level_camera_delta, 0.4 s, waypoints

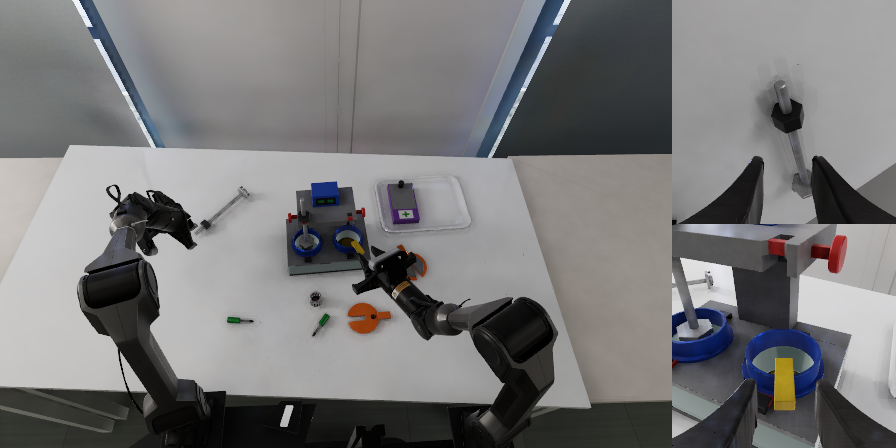R 86 842 462, -49 30 82, 86 1 51, 33. L -373 867 568, 16 88 46, -59 -29 75, 29. Camera 960, 1 84 55, 100 -1 0

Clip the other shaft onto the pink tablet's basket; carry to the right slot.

R500501500501499499501 L494516501494493485501
